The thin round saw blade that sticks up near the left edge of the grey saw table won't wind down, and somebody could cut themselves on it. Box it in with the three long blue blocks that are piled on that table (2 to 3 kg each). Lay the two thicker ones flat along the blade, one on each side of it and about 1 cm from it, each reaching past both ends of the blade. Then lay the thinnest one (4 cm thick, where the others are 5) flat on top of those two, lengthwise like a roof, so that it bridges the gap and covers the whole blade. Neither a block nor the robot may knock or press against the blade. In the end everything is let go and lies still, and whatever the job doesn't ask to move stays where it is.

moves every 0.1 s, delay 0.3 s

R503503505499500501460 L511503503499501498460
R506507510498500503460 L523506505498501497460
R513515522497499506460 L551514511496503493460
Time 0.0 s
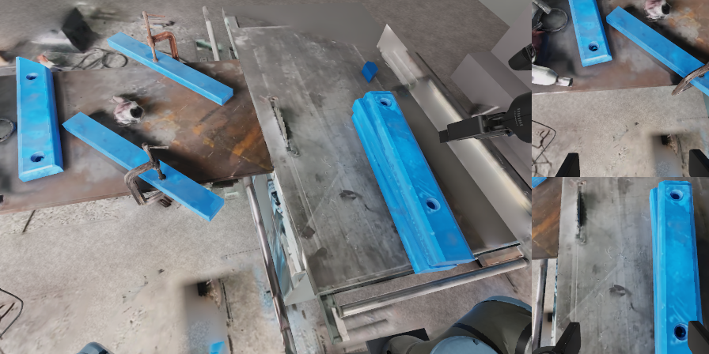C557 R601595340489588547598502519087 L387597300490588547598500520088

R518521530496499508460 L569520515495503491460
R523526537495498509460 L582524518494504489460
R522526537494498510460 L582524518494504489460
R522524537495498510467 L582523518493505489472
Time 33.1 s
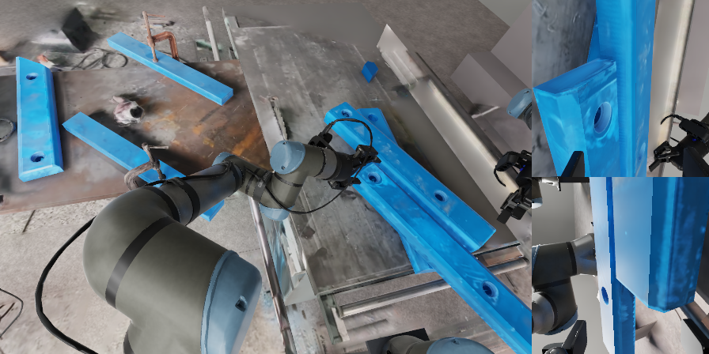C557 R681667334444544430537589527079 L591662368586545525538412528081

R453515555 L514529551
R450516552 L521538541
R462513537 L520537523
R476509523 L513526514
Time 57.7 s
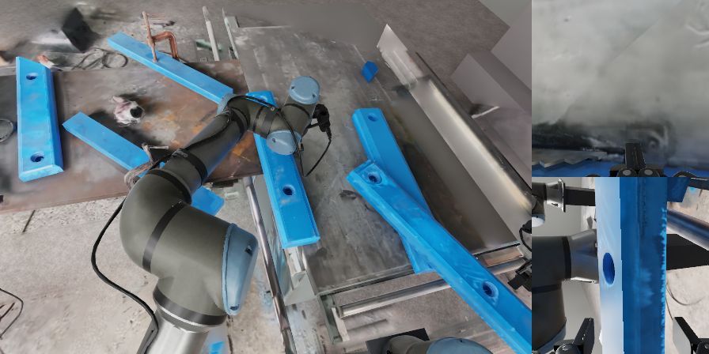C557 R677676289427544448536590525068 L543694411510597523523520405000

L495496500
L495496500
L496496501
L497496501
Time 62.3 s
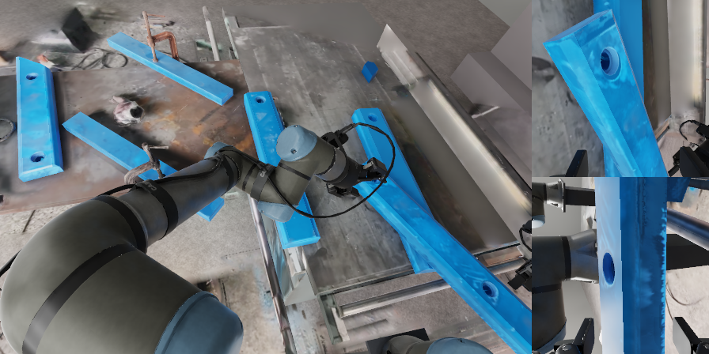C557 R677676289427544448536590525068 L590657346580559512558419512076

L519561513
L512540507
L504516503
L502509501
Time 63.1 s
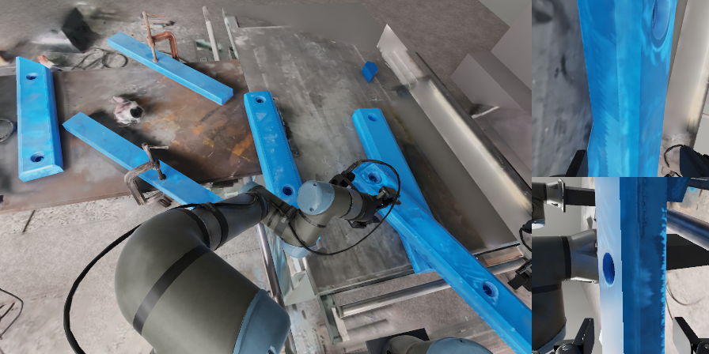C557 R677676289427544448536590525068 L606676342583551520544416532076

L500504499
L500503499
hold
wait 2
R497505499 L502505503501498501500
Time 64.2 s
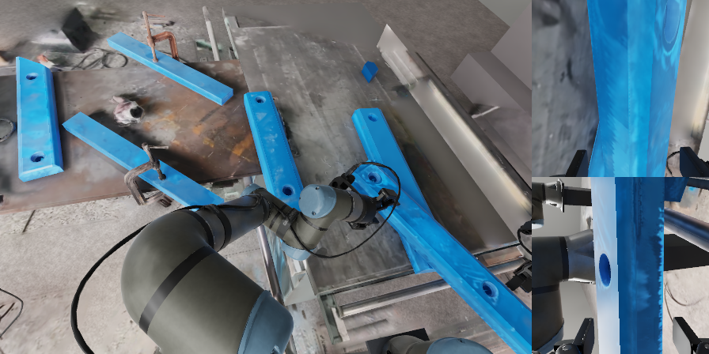C557 R676678289427544448536590526068 L606680343582552524544416532076

R489500492 L511500509
R493500496 L507500506
R497500499 L503500502
hold
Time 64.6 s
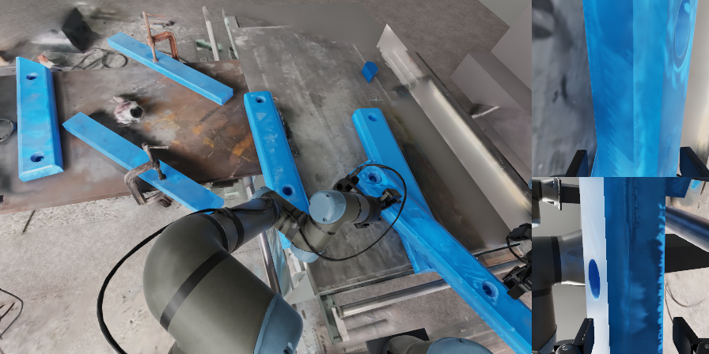C557 R670683286427544447535590526068 L611683347579553530544416532076

hold
hold
hold
hold
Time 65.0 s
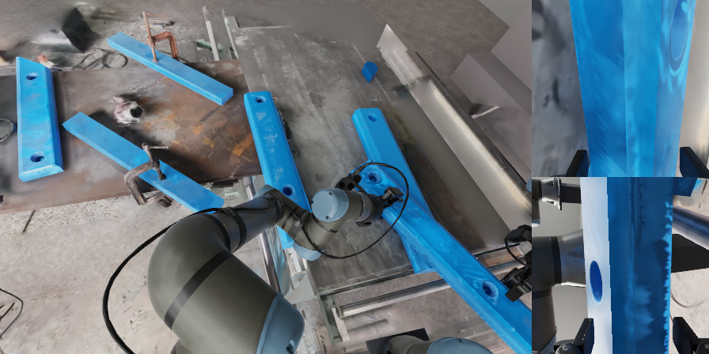C557 R669683285427544447536590526068 L613684348579553530544416532076

R500499500500500500460 L500500500500500500460
R500499500500500500460 L500500500500500500460
R500499500500500500460 L500500500500500500460
R500499500500500501460 L500498500500500500460
R500499500500500501460 L500498500500500500460
R500499500500500501460 L500498500500500500460
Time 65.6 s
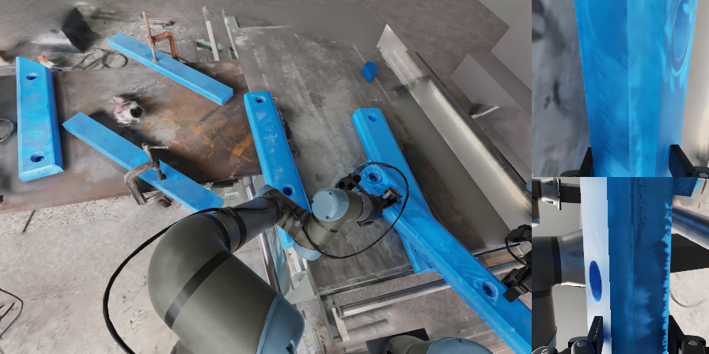C557 R669683285427544447536590526052 L612684349579553530544416532061

R500497500 L500496499
R500495500 L500494499
R500489500 L500487499
R500484500 L501481500
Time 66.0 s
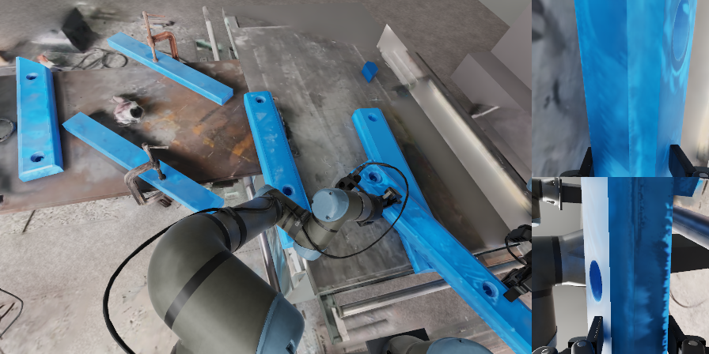C557 R669682285427544447535590526052 L612684349579553530544416532061

R500477500 L501473500
R500474500 L501470500
R501479501 L501474500
R501487501 L500481499
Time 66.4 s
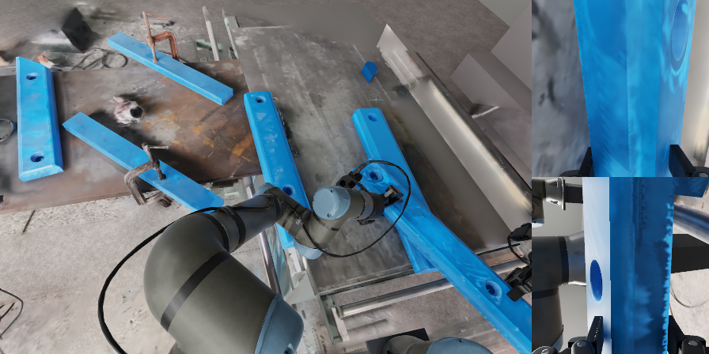C557 R669679285427543447535590526052 L612681348579554530545417532061

R501495501 L500489499
R500497500 L500491499
L501493500
L501493500
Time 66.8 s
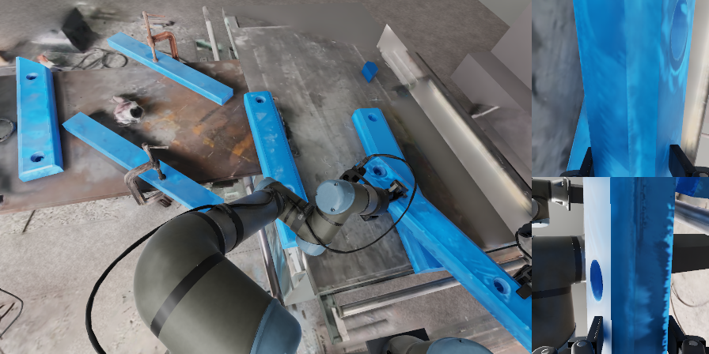C557 R669672285427543447535590526052 L612675348579554530545417532061

L501494500
L501495500
L501495500
L501496500
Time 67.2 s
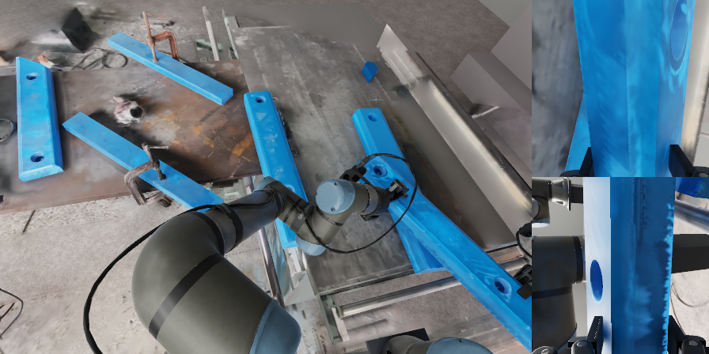C557 R669672285427543447535590526053 L612674348579554530545417532061

L501496500
R496499503 L498495503
R493498506 L494494507
R481495515500501500490 L484491517500501499490
R473493521 L477490523500502499490
R461491530500503500490 L467488534500503499490
R456491534 L463488538
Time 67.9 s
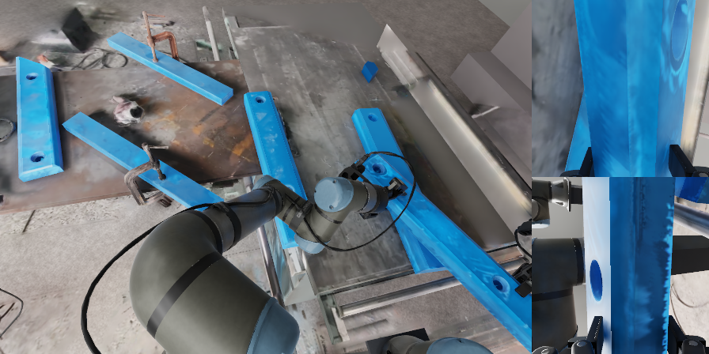C557 R667671286427543447535590526052 L611673350579554530545416532061

R452491538500503500490 L460488543500503500490
R453492539500503500490 L460488544
R454492539500503500490 L461488544501503500490
R454493540500503500490 L460489544501503499490
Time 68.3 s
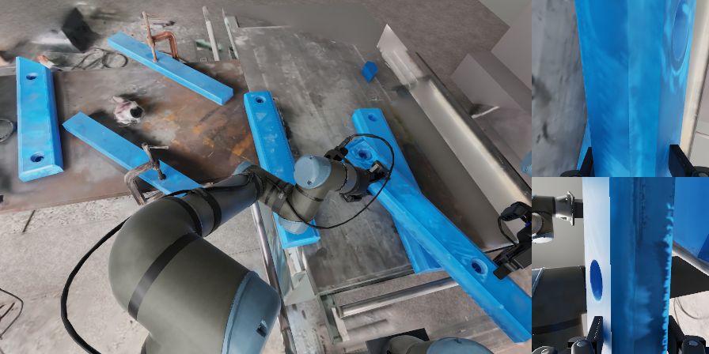C557 R654668297426543449536590525052 L599671362580553527545416531060

R454493540500503499490 L460488544501504499490
R453493540500503500490 L460490544500503500490
R453492539500503500490 L461493544500503500490
R453492540 L461494544
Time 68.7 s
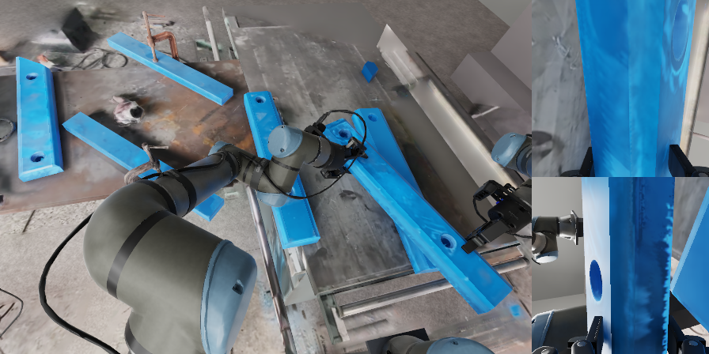C557 R637666311424543451536590523052 L585667378581553525546416529060

R454492540501503500490 L460494544500503499490
R454492541 L460494544500503500490
R453493539500503500490 L460495542499504500490
R451494538500503499490 L458496541
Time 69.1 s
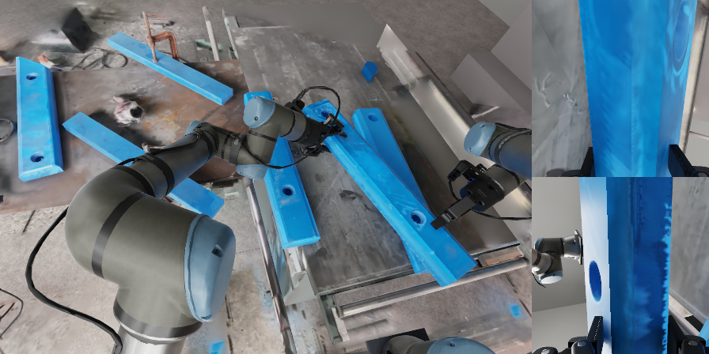C557 R621663325422543454537590522052 L570664394582553522547416527060

R447499532500504500490 L455502536500503500490
R443503528500504500490 L452504532500504500490
R440505523500504500490 L451506529500505500490
R440505523500504500490 L451506529500504500490
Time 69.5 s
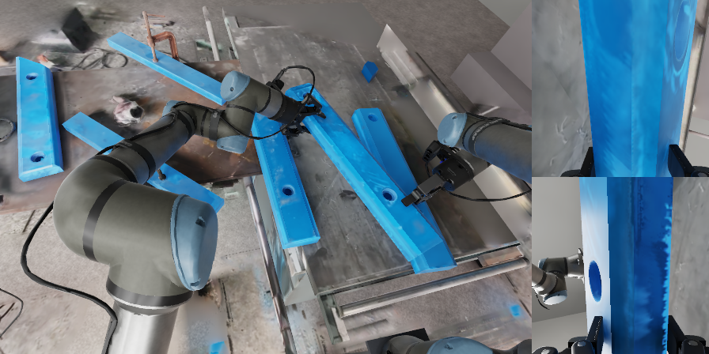C557 R603661338421544457538590521052 L555662409582553519548416526059

R440504523501504500490 L451507529500504499490
R440504524500504500490 L451507529500504499490
R441510522500503500490 L450512526500504499490
R443515520 L451517522
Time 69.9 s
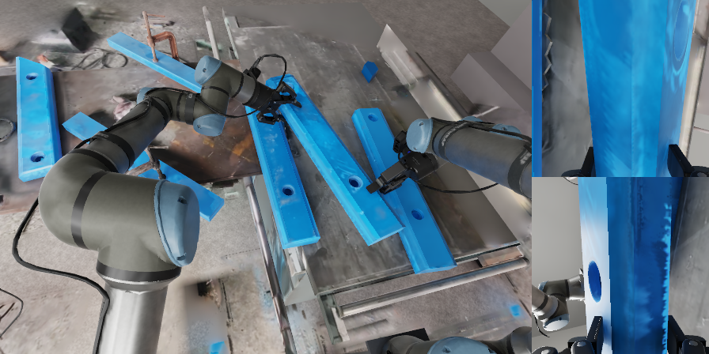C557 R582662347419544461540590519053 L538663420583553515549416523059

R447524515500502500490 L452525517
R449529513 L453530514
R465534508 L468535508
R480535505 L482535504
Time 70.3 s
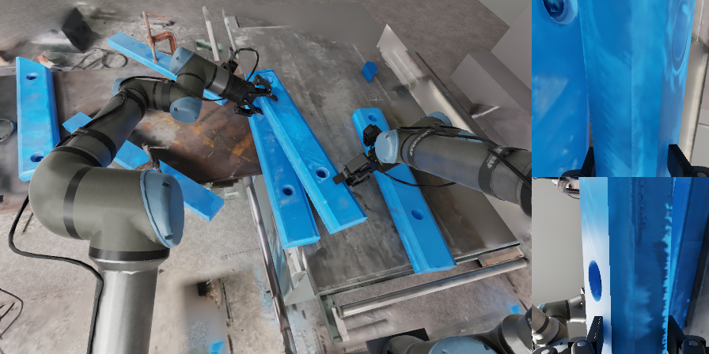C557 R562666355418544464540590517052 L520667429584553512550416521059

R495531501 L497531501
R498526501 L499527500
R500516501 L501517500
R500510501 L501511499
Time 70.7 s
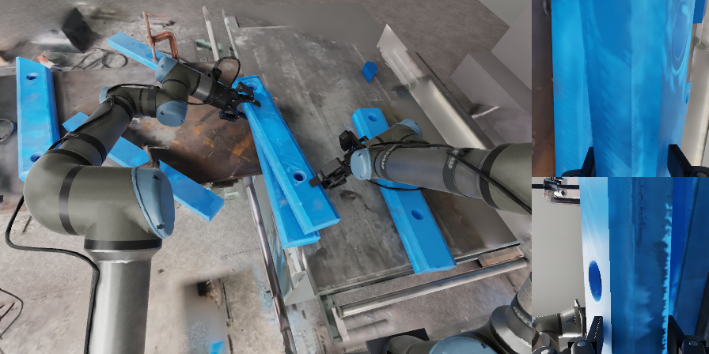C557 R550678357417544465541590517053 L509679432584553512550416521059

R500504500 L501506499
R500504500 L501506498
R500500500 L500500500500500500490
R500500500 L500500500
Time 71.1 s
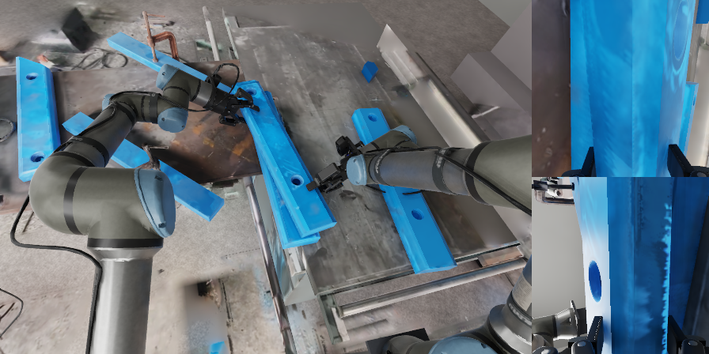C557 R550683358417544465540590517052 L508683433584552512550416521059

R500495499
R500496501
R500496501
hold
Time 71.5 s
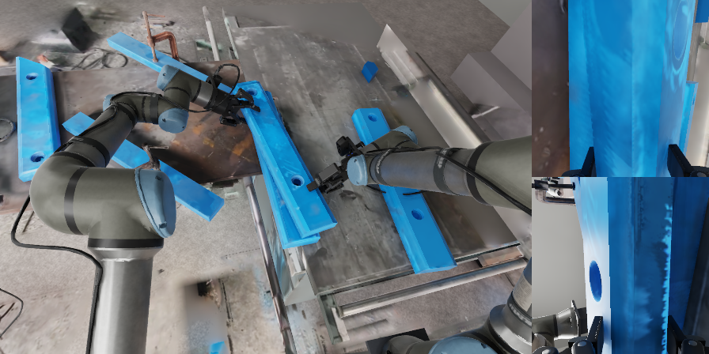C557 R550682357417544465540590517052 L509683432584552512549415521059

hold
hold
R500499501500500500518 L499501500500500500518
R500499501500500500518 L498501500500500500518
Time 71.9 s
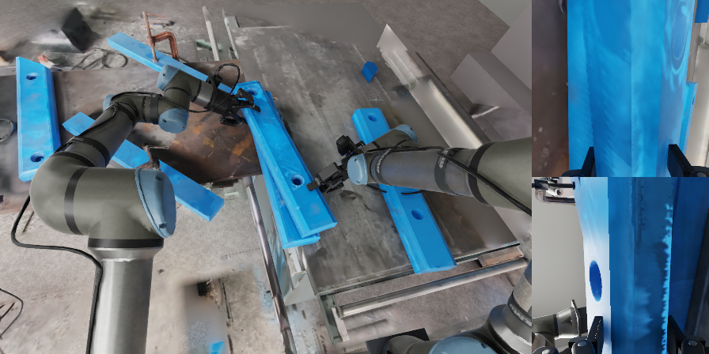C557 R550682357417544464541590517052 L509683432584552512549415521059

R502499501500500501518 L497501499500500500518
R503500501500500500513 L497500499500500500512
R507501502 L495500497
R509502503 L492500496
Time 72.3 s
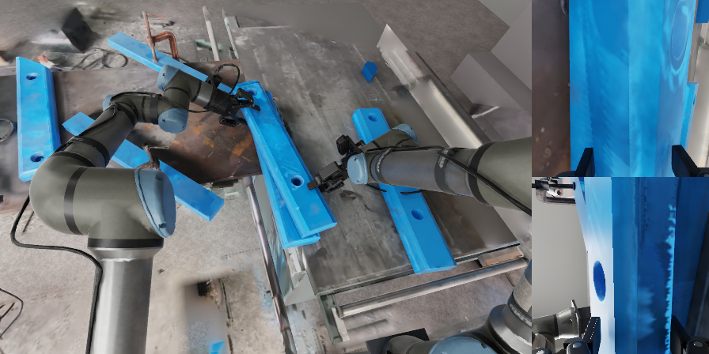C557 R550681358417544465540590517064 L509683432584552512549416521071

R520491507 L485492492
R527480510 L482484490
R539467502501501498500 L486464486
R543463491503503495500 L494451484
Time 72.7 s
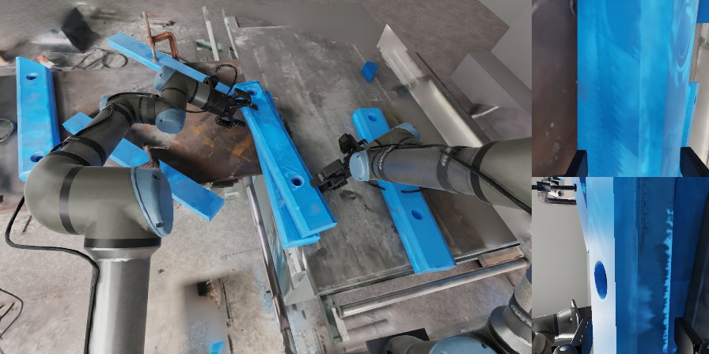C557 R552680359417544465540590517070 L506683431584553512550416521077

R553473470505505490500 L504444478
R558486456506507487500 L509447474500501500500
R563496446507508485500 L515467477507511507500
R563496446508509485500 L517483484515521514500
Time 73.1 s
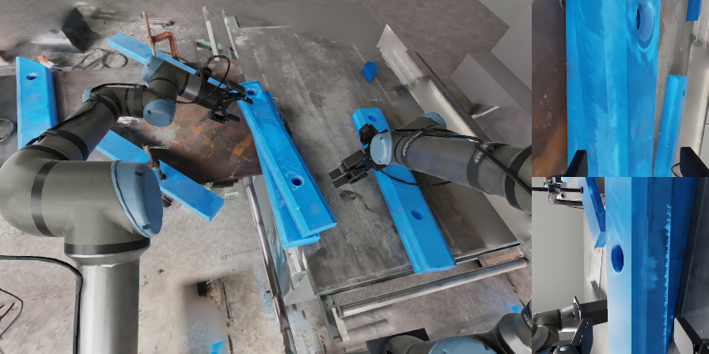C557 R566669359418548468544588518070 L502670426584553513550416520077

R563496446508508485500 L518500491522531521500
R562496446508508485500 L518508492523533522500
R562495446508508485500 L519511494523534523500
R562496446508508484500 L519512494523534522500
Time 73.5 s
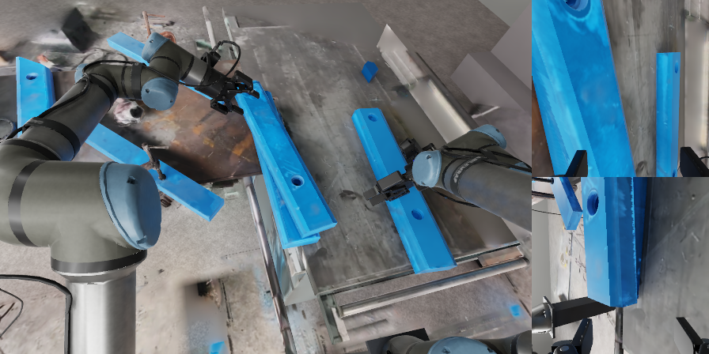C557 R587666341426564481561577521070 L506658419579561506561420502077

R563496446507508485500 L518511494523534523500
R562496446507508485500 L518511494523534523500
R549512443505506490500 L518510494523534523500
R536528440503504493500 L519510495523534523500
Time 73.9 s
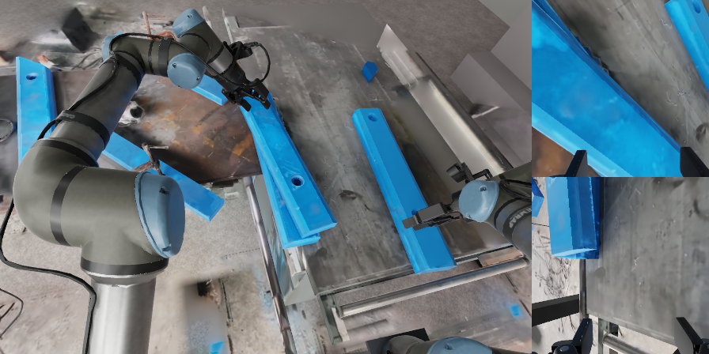C557 R610664322438578496576561522070 L513660417559580498570447453077

R520549448 L518510495524535523500
R513556458 L519507496524534523500
R505548479 L514503496517525516500
R501533493 L510502498511515510500
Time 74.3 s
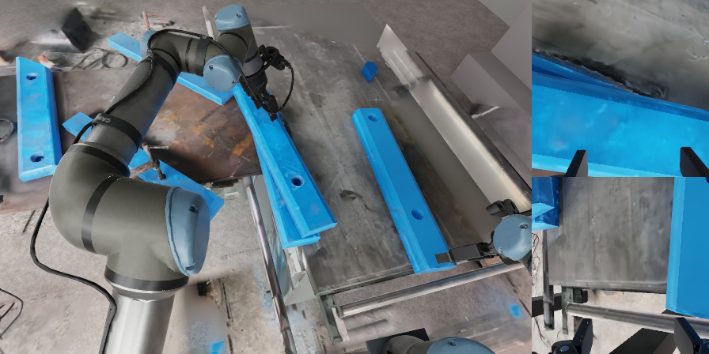C557 R626669302448585505584550520070 L519664415533594504551485416077

R499514502 L504501499504506504500
R499507500 L503501499502503502500
R500502498
R500502498 L501503499
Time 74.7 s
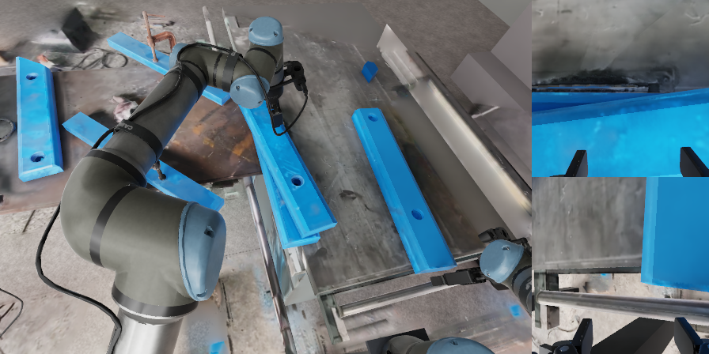C557 R629683295449586505585549520070 L523665414518597516526511404077

R500502498 L501502499
R499501498 L501502499
R500501498
hold
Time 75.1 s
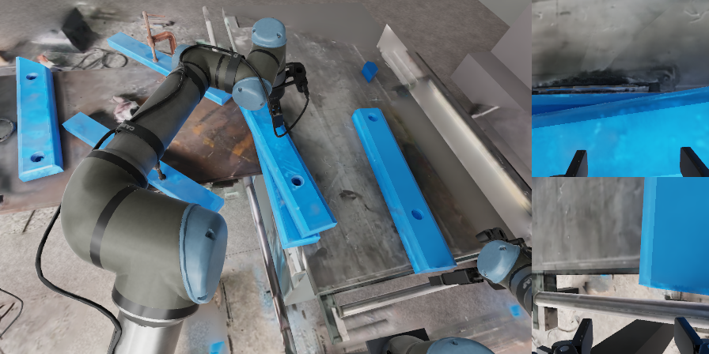C557 R629684295449586505585549520070 L523665414517597517524512404077

hold
hold
hold
R499507503500500500517
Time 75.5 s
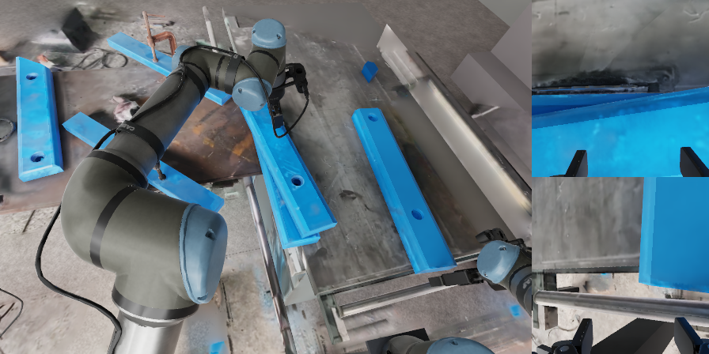C557 R629684295449586505585550519070 L523665414517597517524512404077

R498513507500500500517
R497517510500500500517
R497514510
R498508509
R498503509
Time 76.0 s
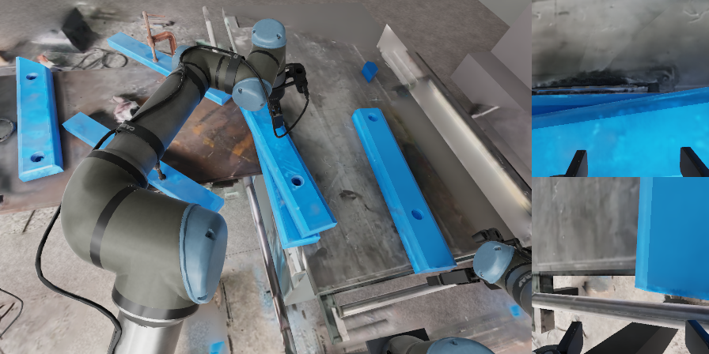C557 R628687296449586505585549519086 L523665414517597517524512404077

R499500509
R499500510
R499500510
R499499510
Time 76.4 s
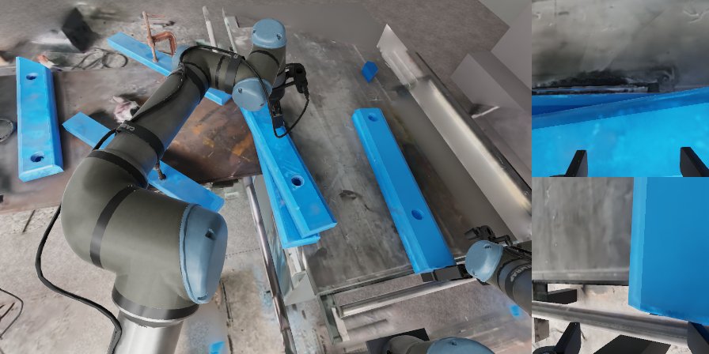C557 R627690299449586504585550519087 L523665414517597517524512404077

R499498512
R499499513
R498499516
R498499518
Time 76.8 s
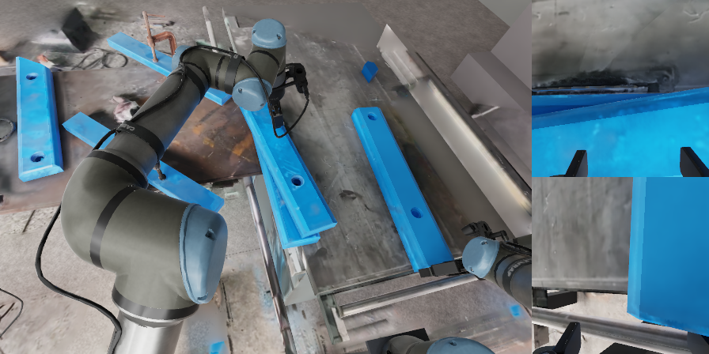C557 R627690302449586504585550519087 L523665414517597517524512404077

R497498521
R497499523
R496499526
R497499527
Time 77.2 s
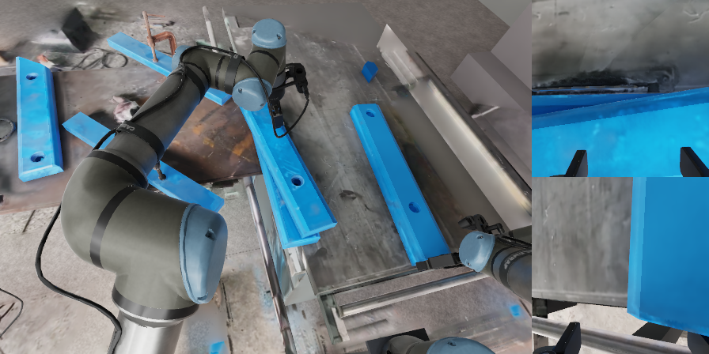C557 R626690307449586504585550519087 L523665414517597517524512404077

R496499527
R497499527
R496499527
R496498528
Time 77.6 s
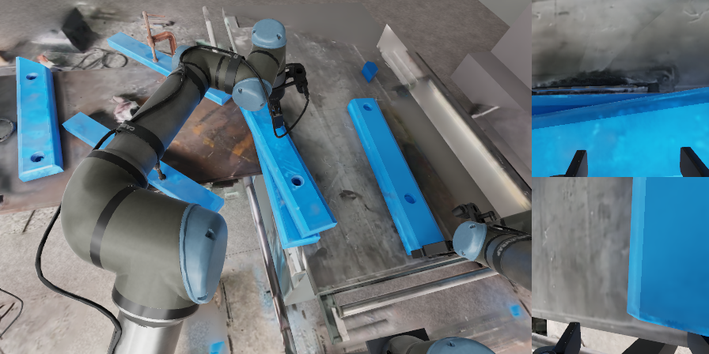C557 R625690315449586504585550519087 L523665414517597517524512404077

R496498527
R496499528
R496499527
R496499528
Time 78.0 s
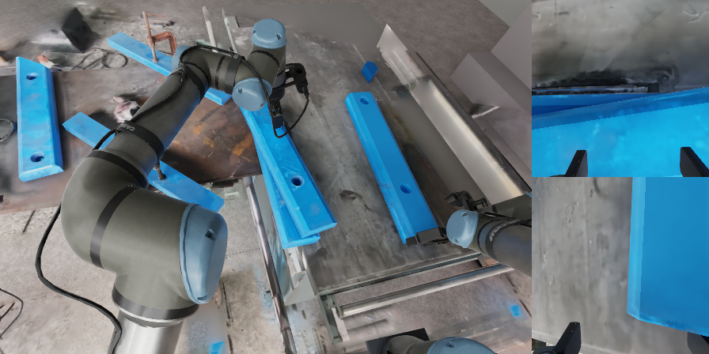C557 R624690324449586504585550519087 L523665414517597517524512404077

R496499527
R496499527
R496499525
R497498524
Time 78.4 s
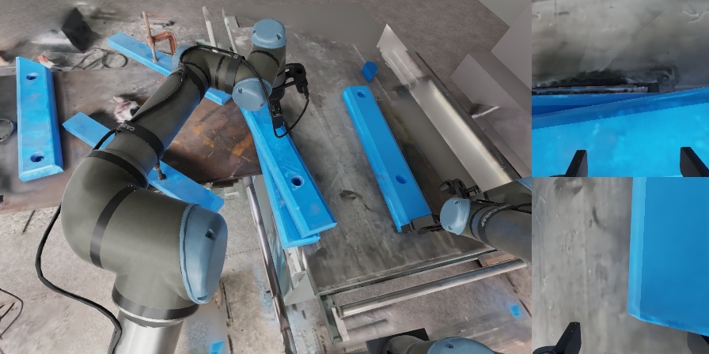C557 R623690333449586504585550519087 L523665414517597517524512404077

R498499518
R498499514
R498499508
R499499508
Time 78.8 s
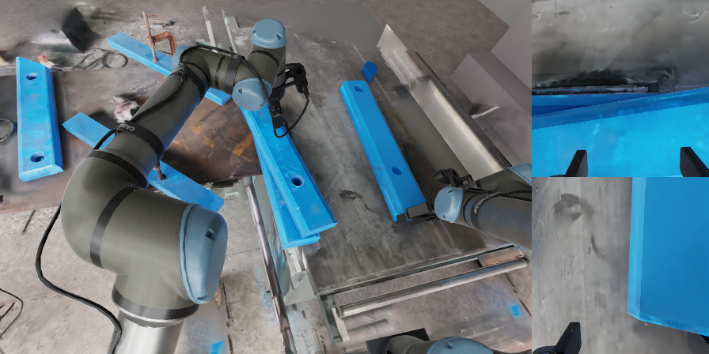C557 R622690341449586504585550519087 L523665414517597517524512404077

R502489498
R504480489
R513465499502496499500
R520458516503491499500
